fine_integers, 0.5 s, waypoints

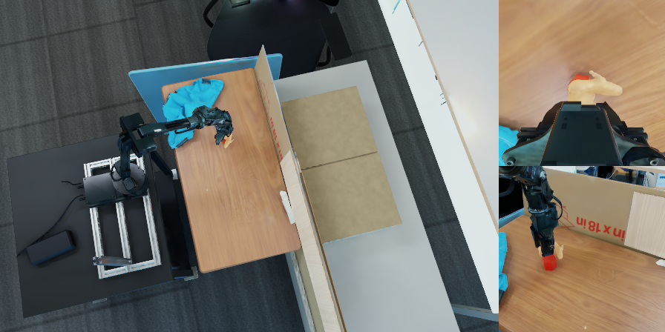R 312 96 69, 1 2 -100, -43 -90 -2, 28. Camera 297 -350 1364, 6 24 -97, 97 -22 0
31169,9641,6860,-30438,6956,-104,2840

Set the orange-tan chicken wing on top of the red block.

30798,10500,5838,-30567,6824,-73,0
